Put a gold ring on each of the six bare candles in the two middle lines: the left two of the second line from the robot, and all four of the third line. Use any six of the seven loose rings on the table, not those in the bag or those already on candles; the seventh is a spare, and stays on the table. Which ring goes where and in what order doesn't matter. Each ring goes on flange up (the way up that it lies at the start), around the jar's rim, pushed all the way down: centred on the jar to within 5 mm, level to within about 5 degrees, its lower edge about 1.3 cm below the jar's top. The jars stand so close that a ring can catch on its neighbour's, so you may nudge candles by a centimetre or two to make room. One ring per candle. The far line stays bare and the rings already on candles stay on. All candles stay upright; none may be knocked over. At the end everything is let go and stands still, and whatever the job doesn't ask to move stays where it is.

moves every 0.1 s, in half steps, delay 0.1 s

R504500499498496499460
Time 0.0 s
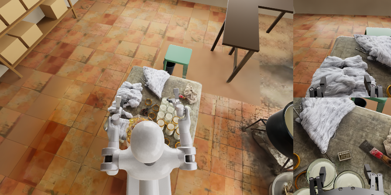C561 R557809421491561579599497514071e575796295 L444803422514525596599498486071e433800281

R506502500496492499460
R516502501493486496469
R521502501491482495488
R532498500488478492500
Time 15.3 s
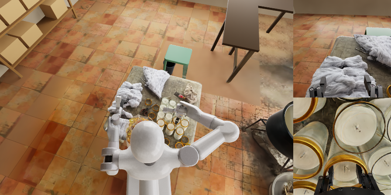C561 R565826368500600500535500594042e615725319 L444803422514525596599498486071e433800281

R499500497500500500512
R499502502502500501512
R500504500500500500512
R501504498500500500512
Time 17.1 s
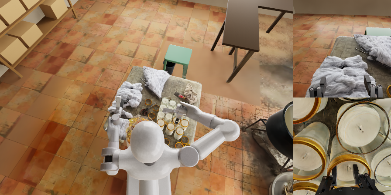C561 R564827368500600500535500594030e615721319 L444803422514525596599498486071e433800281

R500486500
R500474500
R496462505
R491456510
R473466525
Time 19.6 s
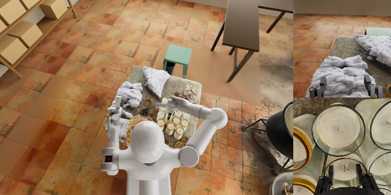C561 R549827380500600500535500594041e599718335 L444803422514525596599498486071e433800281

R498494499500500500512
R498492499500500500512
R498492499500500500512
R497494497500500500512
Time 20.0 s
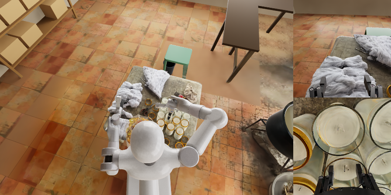C561 R549827380500600500535500594041e599718335 L444803422514525596599498486071e433800281

R496496494500500500512
R495500496501500503512
R498502499501500503512
R499504497500500500512e495492503
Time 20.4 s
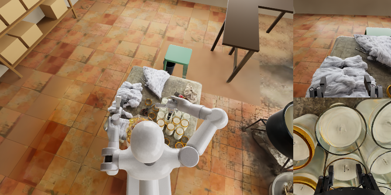C561 R549826379500600500535500594041e599717335 L444803422514525596599498486071e433800281

R499504497500500500512e492492504
R499500502500500500512
R499500504502500501512
R499500502500500500486
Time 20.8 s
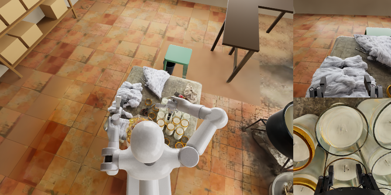C561 R549827379500600500535500594041e599717335 L444803422514525596599498486071e433800281

R498500499500500500486
R499500497500500500489
hold
hold
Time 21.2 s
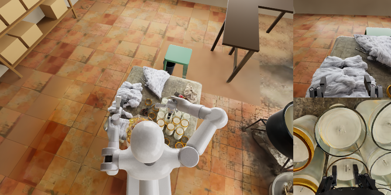C561 R549827380500600500535500594029e598716335 L444803422514525596599498486071e433800281

R500500500
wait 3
R500488500
R500474500
R493460502
R490456505
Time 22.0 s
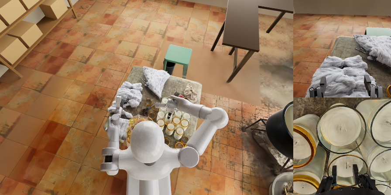C561 R548824379500600500535500594029e598715335 L444803422514525596599498486071e433800281

R468466513
R453478516
R441492521
R436504521
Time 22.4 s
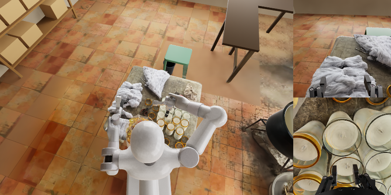C561 R542818382500600500536500593029e595713337 L444803422514525596599498486071e433800281

R444520517e445500533
R456530511e449500527
R482520509
R490522505
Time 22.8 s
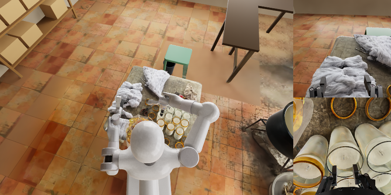C561 R532821385500600500535500594029e586714342 L444803422514525596599498486071e433800281

R497530501
R496528499
R499522497e487500506
R500518500e488498504
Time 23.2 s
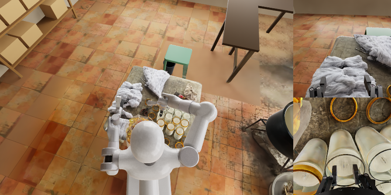C561 R531826385500600500535500594029e584716344 L444803422514525596599498486071e433800281

R503508503501500498525
R501502504502500501525
R500502500500500500518
R500502500500500500512
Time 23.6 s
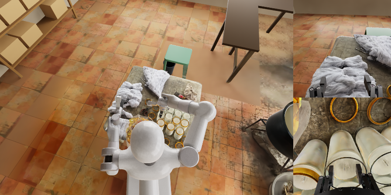C561 R531827385500600500535500594041e583716344 L444803422514525596599498486071e433800281

R500502500500500500512
R500502500500500500512
R500500500500500500512
R500496500500500500512
R498494499500500500512
R494494498500500500512
R490494497500500500512
R487494496500498500512
R489498496500498500512
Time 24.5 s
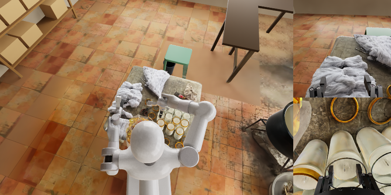C561 R531827385500600500536500593042e582716344 L444803422514525596599498486071e433800281

R490500499501500503512
R494500500501500503512
R496502499500500500512e491492501
R497502497500500500512e491492503
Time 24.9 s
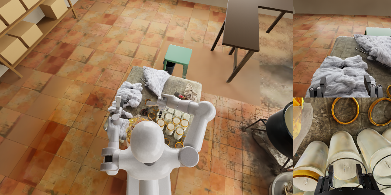C561 R530827384500600500536500593042e582716344 L444803422514525596599498486071e433800281

R497502497500498500512
R499502497500498500486
R497502497498498499486
R497502497497498501489
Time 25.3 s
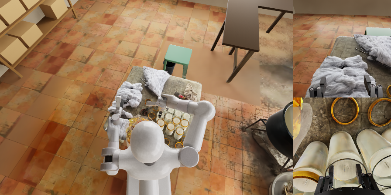C561 R529827384500600501535499593036e581715345 L444803422514525596599498486071e433800281

R500500500
hold
R500500500
hold
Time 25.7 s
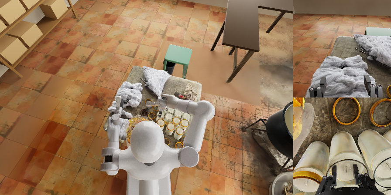C561 R529828384500600500535500594030e581715345 L444803422514525596599498486071e433800281

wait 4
R500486500
R500474500
R504462508
R504456514
R513464536
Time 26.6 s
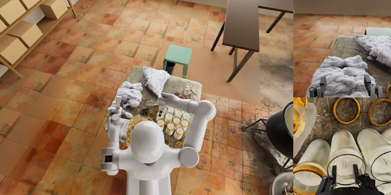C561 R529823384499600499535501594030e581712344 L444803422514525596599498486071e433800281

R524476556
R528492568
R528500570
R519504546e493524508
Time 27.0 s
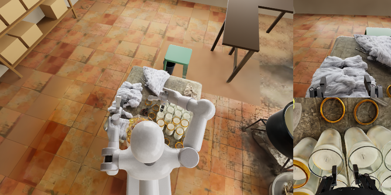C561 R534819395499600500534501594030e579710344 L444803422514525596599498486071e433800281

R514516534e499536508
R510528528
R508524520
R502526507
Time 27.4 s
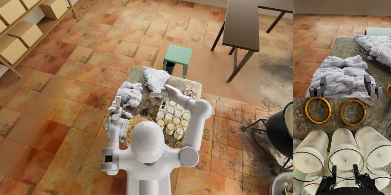C561 R537821403500600500535500594030e577715346 L444803422514525596599498486071e433800281

R501530503
R502528501e506532502
R502522501e508530501
R497522495
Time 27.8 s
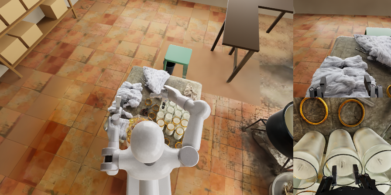C561 R537826405500600500534500594030e576719347 L444803422514525596599498486071e433800281

R501514496500502500525
R500506500500500500525
R500502500500500500517
R500502500500500500512
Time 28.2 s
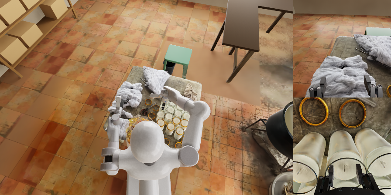C561 R537828404500600500535500594041e577721347 L444803422514525596599498486071e433800281

R500502500500500500512
R500502500500500500512
R498498499500500500512
R500496500500500500512
R498494499500500500512
R494492498500500500512
R492494499500500500512
R489494501502500501512
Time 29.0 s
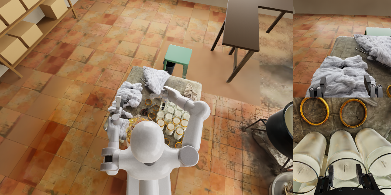C561 R537828404500600500535500594041e577721347 L444803422514525596599498486071e433800281

R489496501502500501512
R491498501500500500512
R495500503500500500512
R495502503499500502512
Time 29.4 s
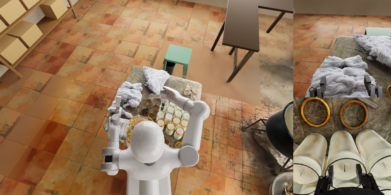C561 R536828404501600500535500594042e576721347 L444803422514525596599498486071e433800281

R497502501499500502512
R498502499500500500512
R498502499500500500486
R498502499500500500486
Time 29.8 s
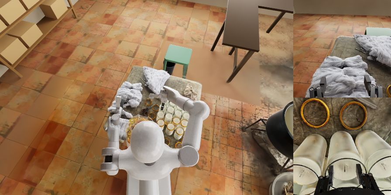C561 R536828404500600500535500594041e576722347 L444803422514525596599498486071e433800281

R498500499500500500489
hold
hold
R500500500
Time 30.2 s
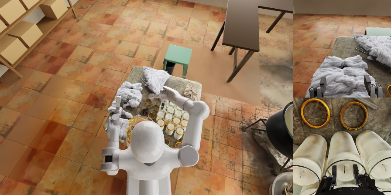C561 R535828404500600500535500594030e576722348 L444803422514525596599498486071e433800281

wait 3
R500486500500500500488
R502474501500500500488
R501450503500500500491
R503436503502502501500
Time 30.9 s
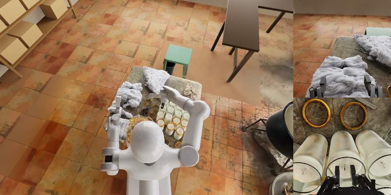C561 R535825404500600500535500594019e576720347 L444803422514525596599498486071e433800281

R498436506504506506500
R494442506506508508500
R487458508509512511500
R480470510511516516500
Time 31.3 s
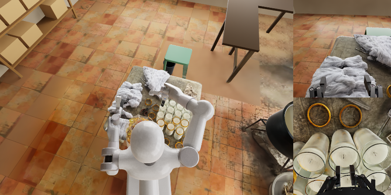C561 R534814404496600503539499592017e580715345 L444803422514525596599498486071e433800281

R475492511512520521500
R473508512513524523500
R467528512513526523500
R464538513512526521500e523546493
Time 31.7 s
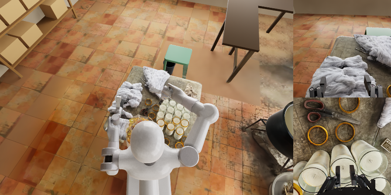C561 R528811408483597516553495585017e588719342 L444803422514525596599498486071e433800281

R460552514513528519500e509550499
R460556519515528518500
R459562516512526514500
R461566517509522511500
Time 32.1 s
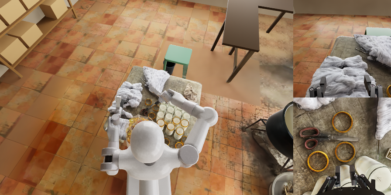C561 R520820414475592531570494571017e590730342 L444803422514525596599498486071e433800281

R463558517507518511500
R467558519506516508500
R469560525506516506500
R464564526506514506500
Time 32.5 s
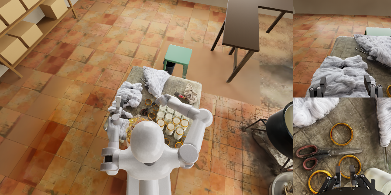C561 R513830419474588541579495561017e585739343 L444803422514525596599498486071e433800281

R479544514503508503500
R483542513502506501500e470538501
R484542524502506501500
R479548518501506503500
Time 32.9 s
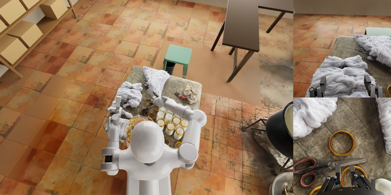C561 R508839424475586545583495556017e578747344 L444803422514525596599498486071e433800281

R486530512
R491524510
R492524512500502500500
R492524510
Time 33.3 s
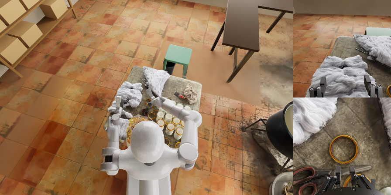C561 R506845427475585546584495554017e572751345 L444803422514525596599498486071e433800281

R491520508499502502500
R496516507
R497512503
R497512503
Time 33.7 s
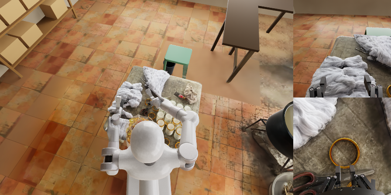C561 R504848428475585546585496552017e568753345 L444803422514525596599498486071e433800281

R496514505
R496514507502500501500
R496512505
R500508500
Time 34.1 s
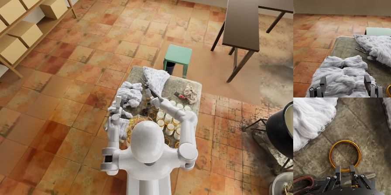C561 R503850430475585547585496552017e566755345 L444803422514525596599498486071e433800281

R501504498
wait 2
R494512511
R488520523
R481526525
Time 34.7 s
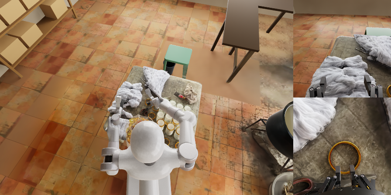C561 R503851431475584547585496552017e563756345 L444803422514525596599498486071e433800281

R481526521
R486522512
R491520508
R494520504
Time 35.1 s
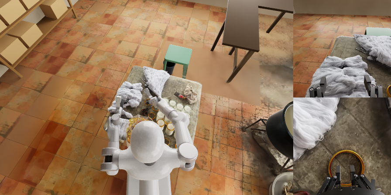C561 R500856435475584547585496552017e552759344 L444803422514525596599498486071e433800281

R497518501
R496514501
R498514499
R498514499
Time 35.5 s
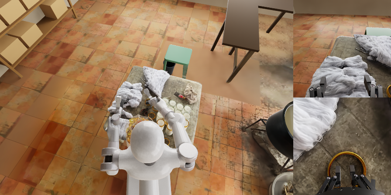C561 R500859436475584547585496552017e547761342 L444803422514525596599498486071e433800281

R499514497
R500510500
R499508497
R500504500500502500510
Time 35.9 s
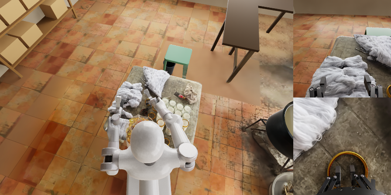C561 R500861436475584547585496552017e543763341 L444803422514525596599498486071e433800281

R500502500500502500510
R498500499500500500507
hold
hold
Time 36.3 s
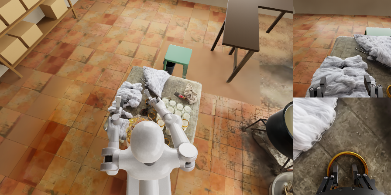C561 R500861436475584548585496552026e542763341 L444803422514525596599498486071e433800281

hold
hold
R501500498500500500529
R501500498500500500529
R501502498499500502520
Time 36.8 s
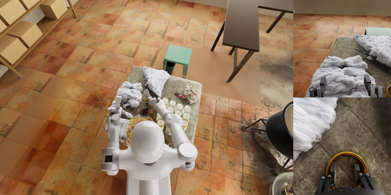C561 R500861436475584548585496552040e542763341 L444803422514525596599498486071e433800281

R499504497498500499510
R499504497498500499510
R499502497500500500510
R501504498500500500510
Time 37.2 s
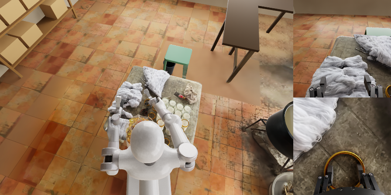C561 R499861436475584547585496552044e541763340 L444803422514525596599498486071e433800281

R501504498500500500510
R501502498501500498510e506502500
R501502496500500500510
R503504497497500501510
